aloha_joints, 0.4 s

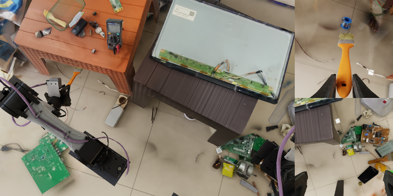R joints -13 74 90 -80 -6 -11, 271 -244 276, 45 0 -89, -1 -100 -1, 90. L joints 88 147 43 44 51 38, 145 526 -150, 79 29 -54, 46 -86 22, 19. Camera 53 29 1021, 21 14 -97, 56 -83 0
[1.527, 2.568, 0.755, 0.776, 0.893, 0.659, 0.21, -0.227, 1.298, 1.571, -1.393, -0.103, -0.189, 1.00]

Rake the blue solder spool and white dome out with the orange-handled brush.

[1.474, 3.093, 1.094, 1.350, 1.074, 0.480, 0.16, -0.227, 1.298, 1.571, -1.393, -0.103, -0.189, 1.00]
